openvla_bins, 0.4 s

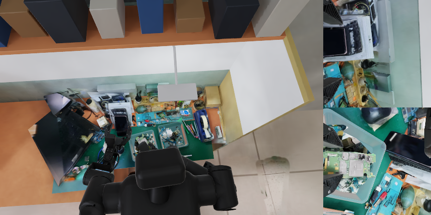R -92 246 1180, -33 -17 93, 80 -57 17, 51. L -234 97 1120, 11 -71 70, 99 13 -2, 97. Camera 1270, -1 -34 -94

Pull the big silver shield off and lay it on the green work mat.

140 110 123 160 139 87 104 167 148 137 87 127 154 168
